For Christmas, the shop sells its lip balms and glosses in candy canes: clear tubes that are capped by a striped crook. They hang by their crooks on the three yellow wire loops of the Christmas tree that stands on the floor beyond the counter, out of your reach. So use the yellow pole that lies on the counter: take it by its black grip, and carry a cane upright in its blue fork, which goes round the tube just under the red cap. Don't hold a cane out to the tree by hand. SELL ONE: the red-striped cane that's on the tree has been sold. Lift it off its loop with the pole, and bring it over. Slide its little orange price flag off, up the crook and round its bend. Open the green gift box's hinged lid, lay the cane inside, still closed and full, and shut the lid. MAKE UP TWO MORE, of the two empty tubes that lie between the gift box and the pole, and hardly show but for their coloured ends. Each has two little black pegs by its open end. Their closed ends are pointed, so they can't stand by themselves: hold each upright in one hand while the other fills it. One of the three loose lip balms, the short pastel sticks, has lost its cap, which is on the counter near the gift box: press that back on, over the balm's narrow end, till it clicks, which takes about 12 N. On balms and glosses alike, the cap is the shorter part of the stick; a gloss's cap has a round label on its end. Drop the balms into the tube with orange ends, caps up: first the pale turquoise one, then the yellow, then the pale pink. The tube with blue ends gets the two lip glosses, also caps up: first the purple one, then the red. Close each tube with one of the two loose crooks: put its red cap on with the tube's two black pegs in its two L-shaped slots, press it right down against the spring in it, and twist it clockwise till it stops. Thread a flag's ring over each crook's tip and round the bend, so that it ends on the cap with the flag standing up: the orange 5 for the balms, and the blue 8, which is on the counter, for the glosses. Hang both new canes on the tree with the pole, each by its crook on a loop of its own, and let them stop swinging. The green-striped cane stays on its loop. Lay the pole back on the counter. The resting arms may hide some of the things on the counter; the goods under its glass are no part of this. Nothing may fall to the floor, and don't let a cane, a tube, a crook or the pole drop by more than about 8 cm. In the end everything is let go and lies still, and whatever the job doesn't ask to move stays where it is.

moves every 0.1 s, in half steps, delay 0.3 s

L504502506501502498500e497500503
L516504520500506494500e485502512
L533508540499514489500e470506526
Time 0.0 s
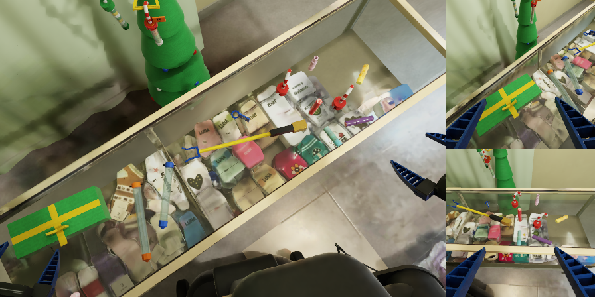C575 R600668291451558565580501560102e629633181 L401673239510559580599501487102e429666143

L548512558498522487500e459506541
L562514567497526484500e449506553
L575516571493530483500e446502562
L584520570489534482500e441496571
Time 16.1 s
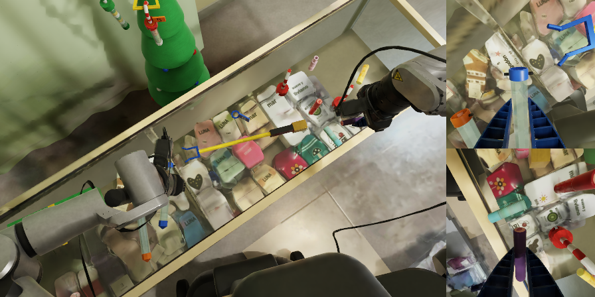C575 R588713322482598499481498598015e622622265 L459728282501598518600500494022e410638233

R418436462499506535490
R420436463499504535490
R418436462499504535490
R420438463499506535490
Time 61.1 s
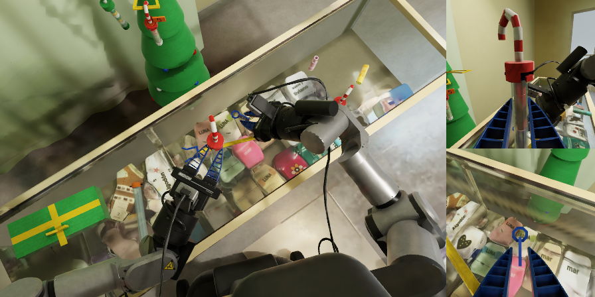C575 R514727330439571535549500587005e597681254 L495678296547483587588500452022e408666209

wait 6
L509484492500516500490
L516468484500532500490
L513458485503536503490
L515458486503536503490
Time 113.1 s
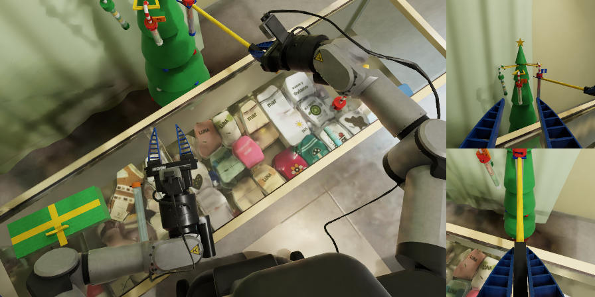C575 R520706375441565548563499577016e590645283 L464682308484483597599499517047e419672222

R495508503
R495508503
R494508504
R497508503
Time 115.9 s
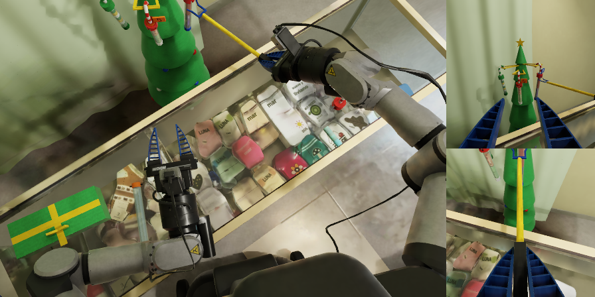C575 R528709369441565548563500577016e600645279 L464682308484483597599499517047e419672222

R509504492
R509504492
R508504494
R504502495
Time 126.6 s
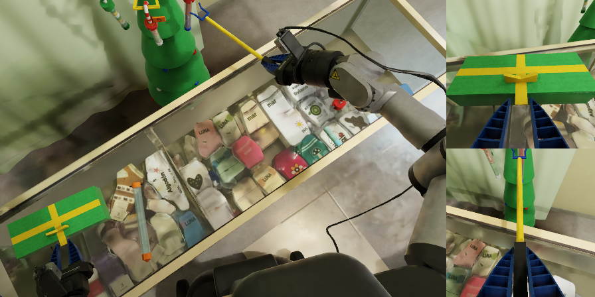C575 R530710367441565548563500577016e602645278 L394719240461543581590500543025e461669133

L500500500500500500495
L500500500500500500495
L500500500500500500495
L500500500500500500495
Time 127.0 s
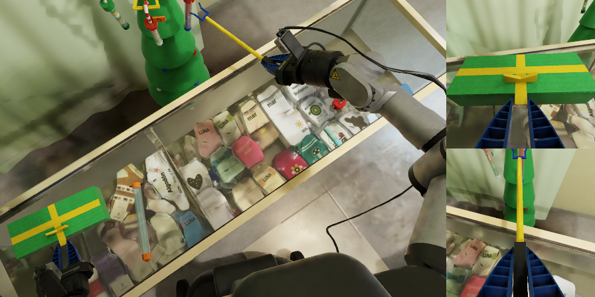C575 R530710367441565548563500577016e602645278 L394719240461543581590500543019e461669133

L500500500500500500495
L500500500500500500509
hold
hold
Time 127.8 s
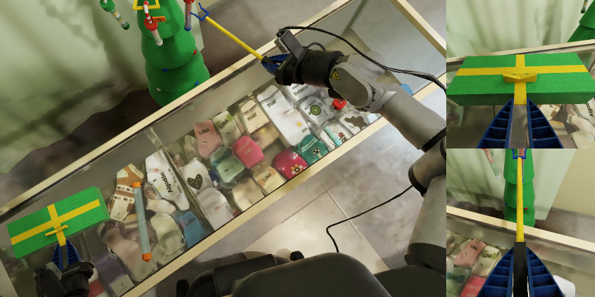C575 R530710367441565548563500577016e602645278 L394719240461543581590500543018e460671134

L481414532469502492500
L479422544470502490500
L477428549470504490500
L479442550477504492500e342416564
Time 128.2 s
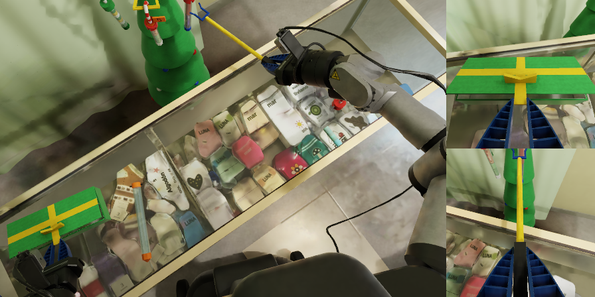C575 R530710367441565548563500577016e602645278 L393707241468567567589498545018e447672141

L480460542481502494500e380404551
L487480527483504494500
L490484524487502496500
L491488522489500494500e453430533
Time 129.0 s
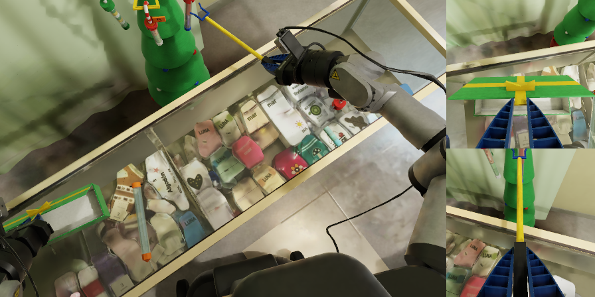C575 R530710367441565548563500577016e602645278 L387693255478586546590499544018e405648161

L490494524487502494500e477414543
L487500519487500496500
L487502519487500496500
L492502510492500497500
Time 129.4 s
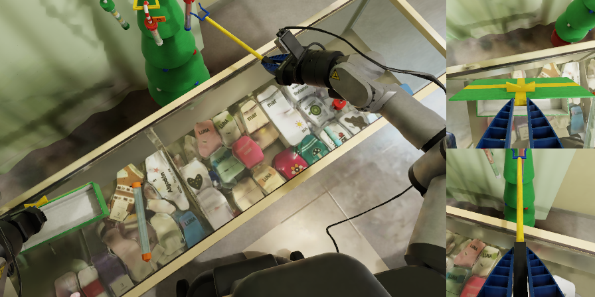C575 R530710367441565548563500577016e602645278 L385691260482590539590499543018e399634169

L492500510492500497500
L493500515491500495500e500436538
L493500515492500497500e505434537
L491504510492500499500
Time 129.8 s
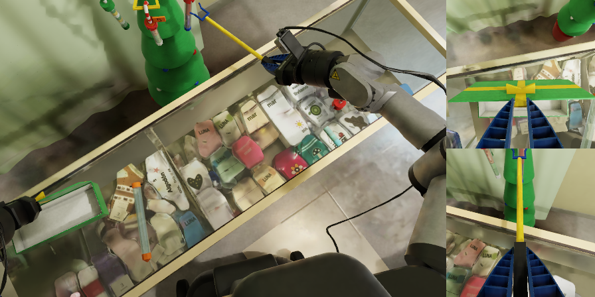C575 R530710367441565548563500577016e602645278 L383692263485593532590499544018e398623177

L493504508492502497500
L493504508492500497500
L494504506492500497500
L492506504492500497500
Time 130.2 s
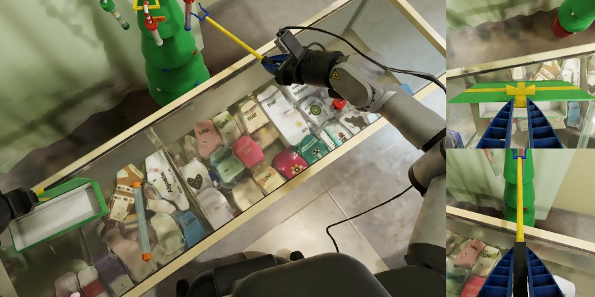C575 R530710367441565548563500577016e602645278 L382691267487595528590499543018e399611185

L492506504494500498500
L493506502494500500500
L496506501
L496506501494500498500
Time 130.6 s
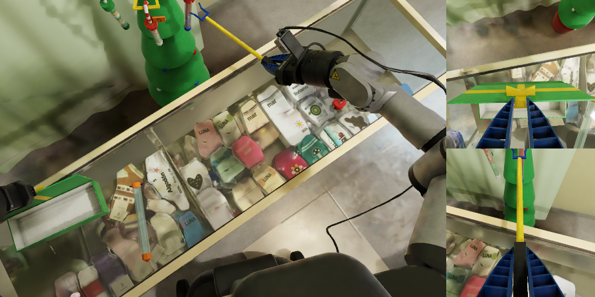C575 R530710367441565548563500577016e602645278 L381691269489596525590499543018e402602192

L496506501
L496506501
L497506501496500499500
L497506501
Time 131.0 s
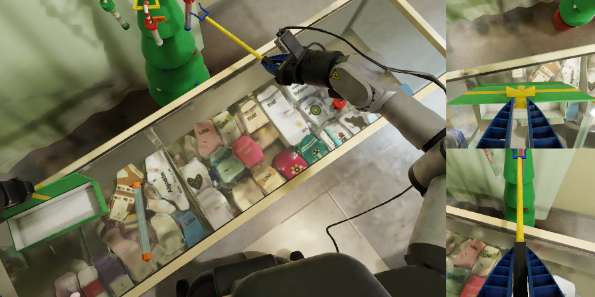C575 R530710367441565548563500577016e602645278 L380692270490597522590499543018e403599197

L496506501494500498500
L497506501
L498506499494500498500
L498508499
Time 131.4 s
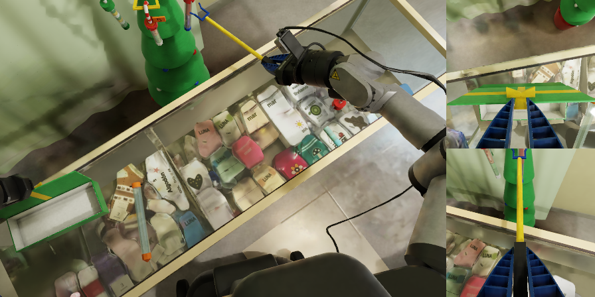C575 R530710367441565548563500577016e602645278 L380692271491597521590499543018e404599200

L497508501
L497506501494500498500
L498506499
L499504497
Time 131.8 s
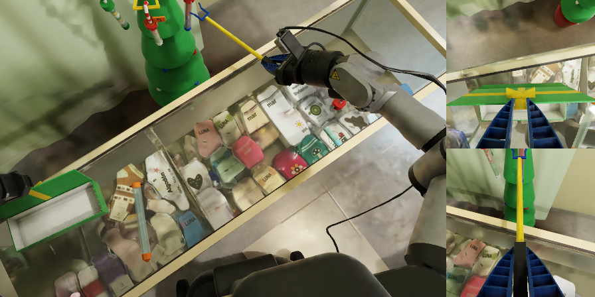C575 R530710367441565548563500577016e602645278 L379692272492598519590499543018e405598204

L499504496
L499504496
L499504496
L501504496
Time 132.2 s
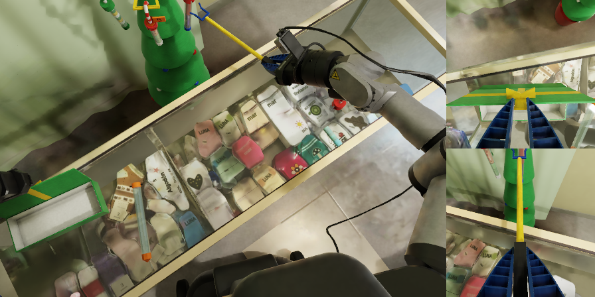C575 R530710367441565548563500577016e602645278 L379693273492598517590500543018e405598205

L501504496
L501504496
L501504496
L501502496500500500527
L501502496500500500527
L502500501500500500515
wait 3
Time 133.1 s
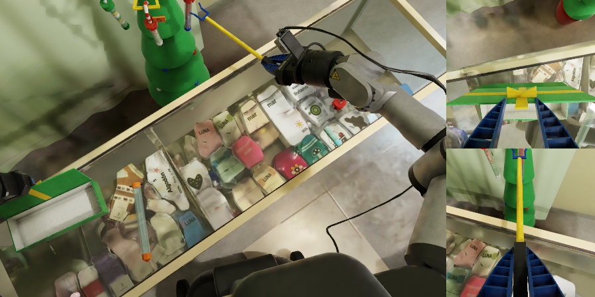C575 R530710367441565548563500577016e602645278 L379693272492598516590500543044e405598205

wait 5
R494504498e497502501
R480516489496500499490e491508501
R459530476495500496490e484516503
R438536465e480522502
R423536458e476526503
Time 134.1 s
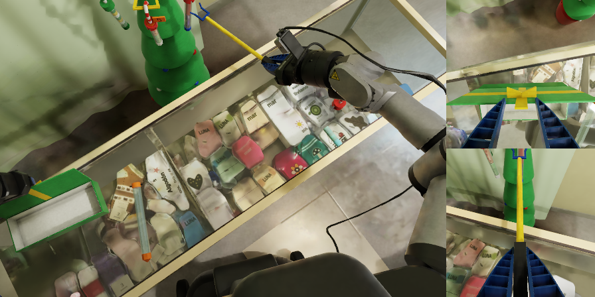C575 R529711367442566548564500577016e602646278 L379693272492598516590500543044e405598205

R418534454e474528502
R416524455e472528501
R423514460503496503490e475524500
R435506466503496505490e482518498
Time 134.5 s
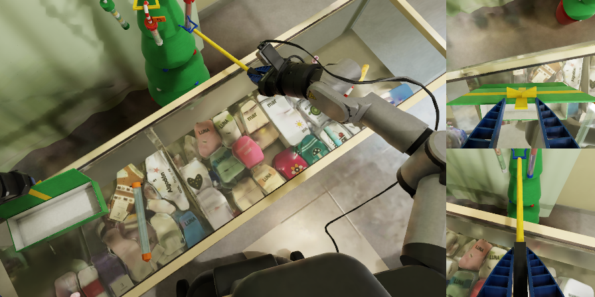C575 R516718360444568548564500577016e597650278 L379693272492598516590500543044e405598205

R459504476e490512499
R482502490e496506499
R496500499
hold
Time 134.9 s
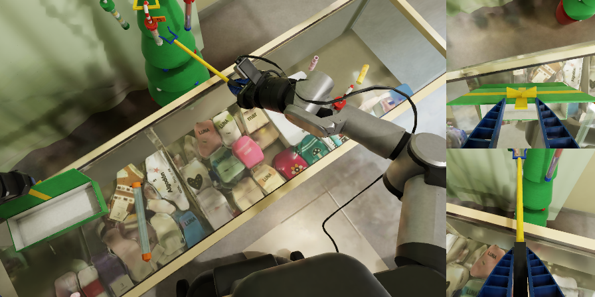C575 R503720353441566547563500578016e593654278 L379693272492598516590500543044e405598205

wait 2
R490498505
R484498511
R478496516
R477496518
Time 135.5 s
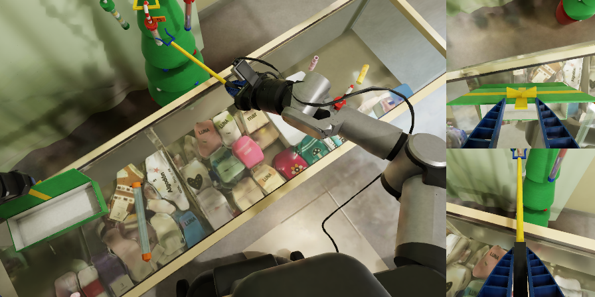C575 R503720354442566547563500578016e592655279 L379693272492598516590500543044e405598205

R477498518
R477500518
R477500518
R475500517
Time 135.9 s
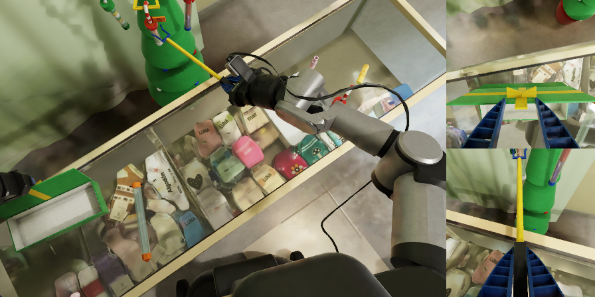C575 R498720357441566547563500578016e587655280 L379693272492598516590500543044e405598205

R477498518
R477498518
R480494515
R484490510
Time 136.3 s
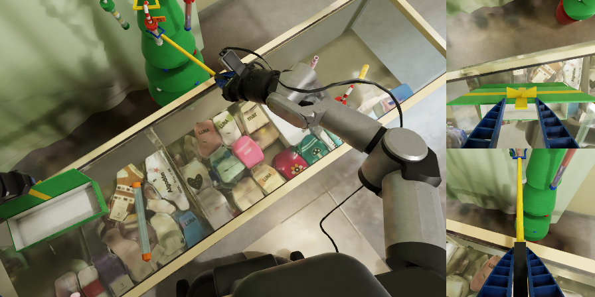C575 R494720361441566547563500578016e580655281 L379693272492598516590500543044e405598205

R492486504
R498484499
R498480499
R499480497
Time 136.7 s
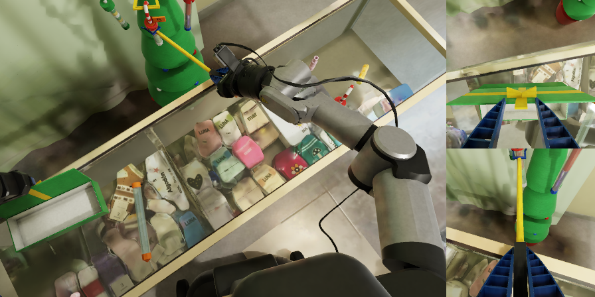C575 R491719362441566547563500578016e577654282 L379693272492598516590500543044e405598205

R500480494
R501482492
R501484490
R502486488
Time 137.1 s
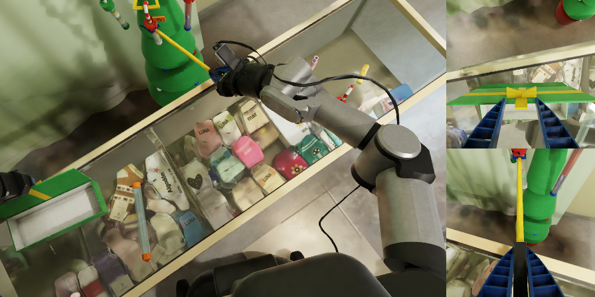C575 R491716361441566547563501578016e578653283 L379693272492598516590500543044e405598205

R501486490
R501484490
R499478496
R498476499
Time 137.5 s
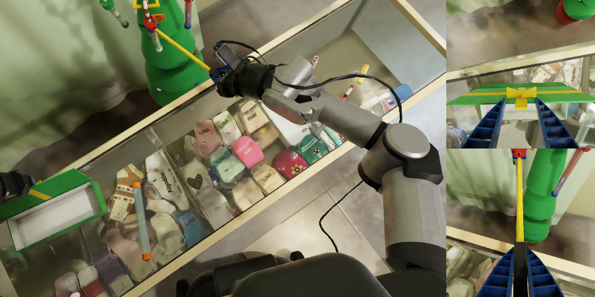C575 R492713359441566547563501578016e581651283 L379693272492598516590500543044e405598205

R497472501
R498470499
R499480489
R500488481
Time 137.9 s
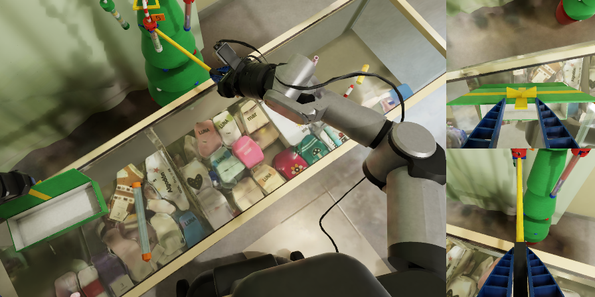C575 R492709358442566547563500578016e583650283 L379693272492598516590500543044e405598205

R499496485
R500498487
R501498484
R502498482
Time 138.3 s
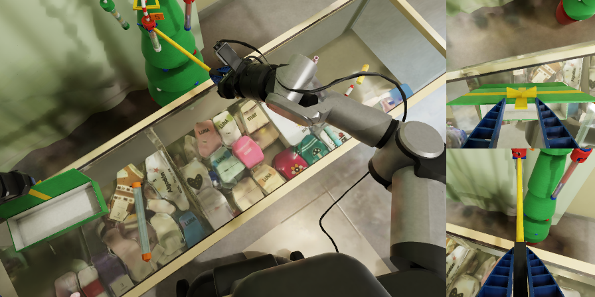C575 R492707356441566547563500578016e585649283 L379693272492598516590500543044e405598205

R501498484
R502498486
R500496487
R499496489
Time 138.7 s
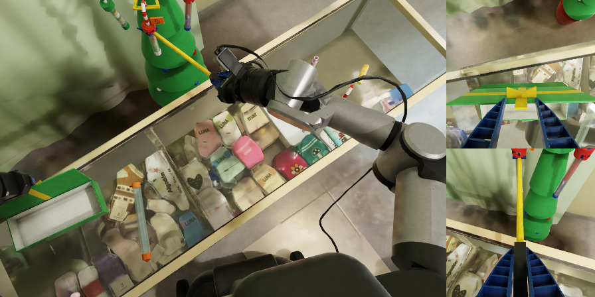C575 R492707352442566547563500578016e588649282 L379693272492598516590500543044e405598205

R500496494
R502498494
R502496494
R501496492
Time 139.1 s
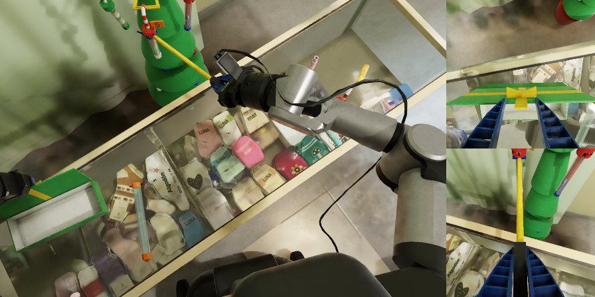C575 R492707350441566547563500578016e589649282 L379693272492598516590500543044e405598205

R500496494
R500498494
R500496494
R499496496
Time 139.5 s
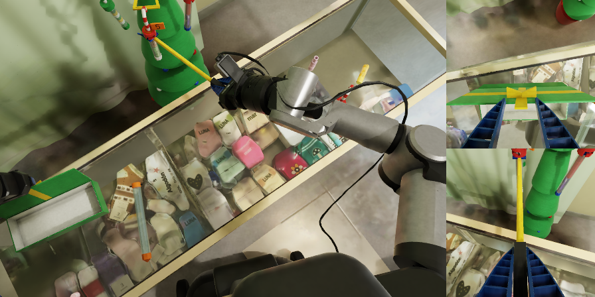C575 R493707348442566547563500578016e590649281 L379693272492598516590500543044e405598205

R499496496
R500496494
R500496494
R499496496
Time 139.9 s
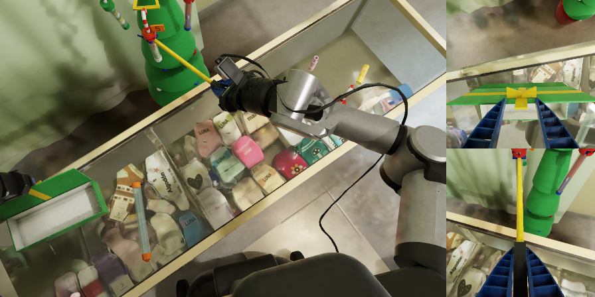C575 R493707347442566547563500578016e591650281 L379693272492598516590500543044e405598205

R499496496
R500496494
R500496494
R501498498
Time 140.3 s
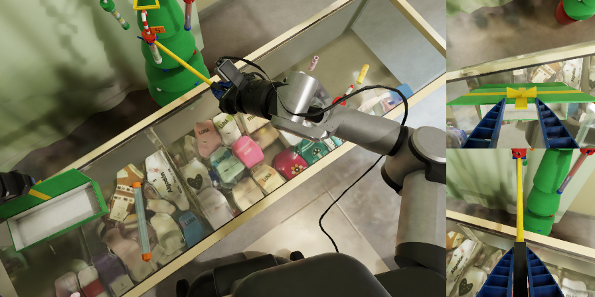C575 R493707345442566547563500578016e592650281 L379693272492598516590500543044e405598205

hold
R499496502
R499496502
R499496502
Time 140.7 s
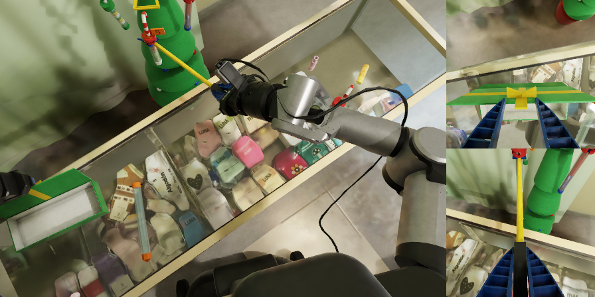C575 R493707345441566547563500578016e592650280 L379693272492598516590500543044e405598204

R499496502
R499496502
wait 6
L502468494
L504436489
L505422491
L507422492
L503454497
L499486502
hold
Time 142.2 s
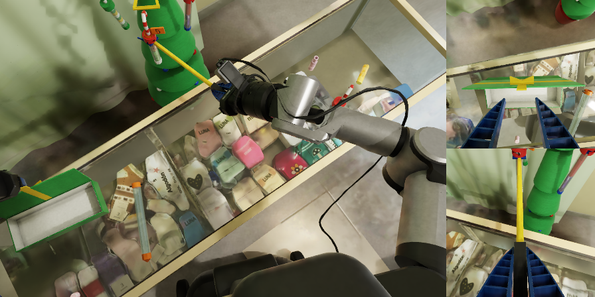C575 R493707345441566547563500578016e592650280 L380679269492598516590500543044e405596200

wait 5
L499500496501502498500e497504491
L504500489503512497500e488516473
L514504484508526494500e480532451
L534512486514538490500e474554439
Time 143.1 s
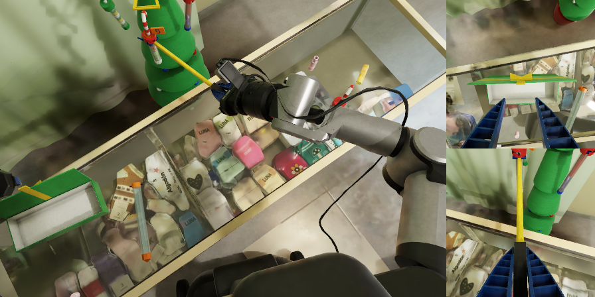C575 R493707345441566547563500578016e592650280 L380677269493598516590500543044e404598196

L553520492519548487500e470576439
L575524510523558489500e472596451
L592526522527564490500e477608469
L622524547532576492500e480622491
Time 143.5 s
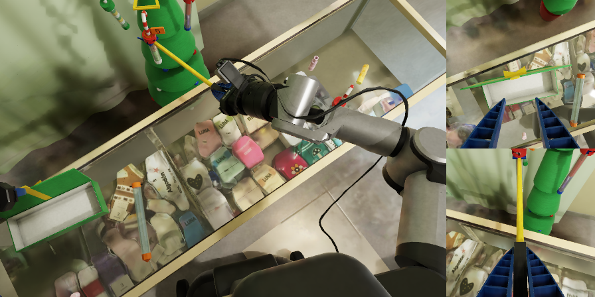C575 R493707345441566547563500578016e592650280 L386680267504597526598491516044e400608188

L627512555532570494500e489614513
L613498552530560497500e498592527
L593494543526546498500e501570528
L558494528515528499500e502542520
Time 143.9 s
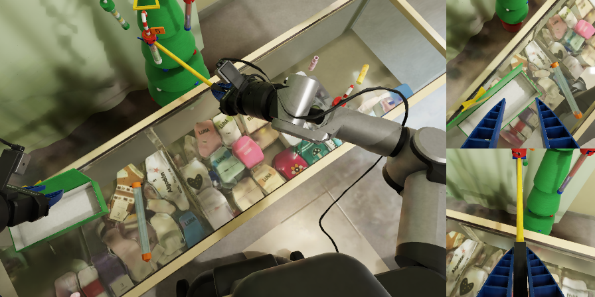C575 R493707345441566547563500578016e592650280 L407685273524590537593488466044e396628183

L524496510506510500500e501516511
L506498502
hold
hold
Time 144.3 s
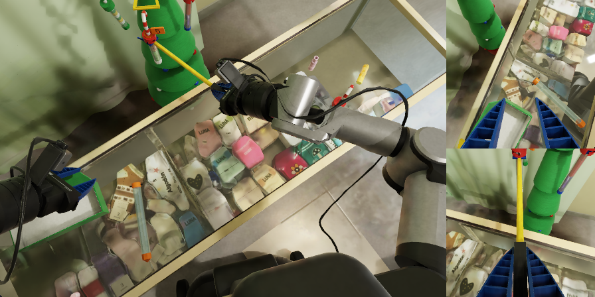C575 R493707345441566547563500578016e592650280 L419684279534585541584493446044e396640187

hold
L509504505503502499500e501506503
L527516520511508491500e504528501
L555530537521512480500e511556499
L577538549530512472500e520580496
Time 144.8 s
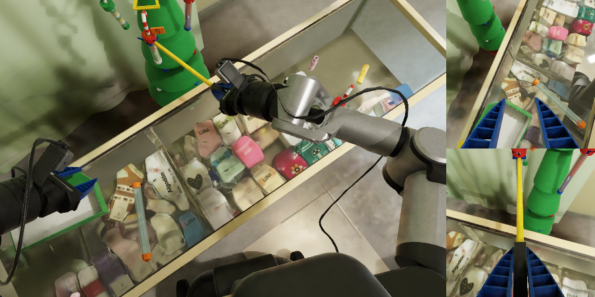C575 R493707345441566547563500578016e592650280 L420684279534584542584494445044e397643187

L591536555540510467500e532598492
L597528557545506464500e546606488
L592516558547498465500e558608485
L582504557549490468500e568602485
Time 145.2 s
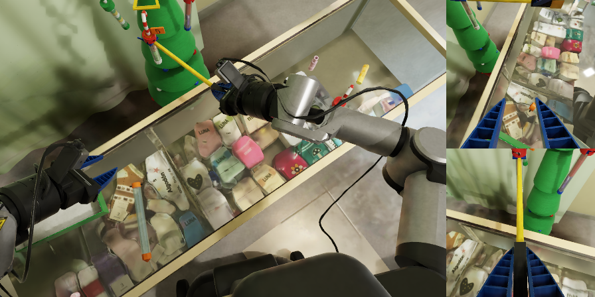C575 R493707345441566547563500578016e592650280 L435690290552564557577494436044e401656186

L568496550545484471500e575592485
L549492542538480475500e576578485
L534488532530480480500e569562489
L520490523521482486500e556544491
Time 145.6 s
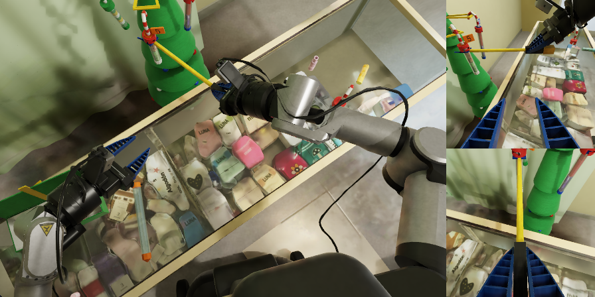C575 R493707345441566547563500578016e592650280 L451691303558527577580500440044e414676184

L509496511511488491500e534524494
L505500504503496497500e512508496
hold
hold
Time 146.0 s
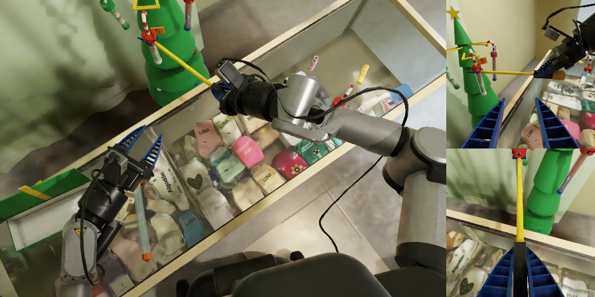C575 R493707345441566547563500578016e592650280 L456689308549507587587500451044e425686182

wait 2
R505496497502498501490
R511490493502494501490
R514488490500490500490
R516486490500490500490
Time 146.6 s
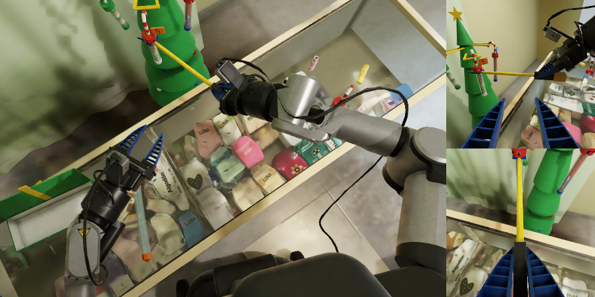C575 R493706344441565547563500578016e593649280 L456689308549507587587500451044e426687181

R518482491500488500490
R521482488500486500490
R523480489500486500490
R523480487501486498490
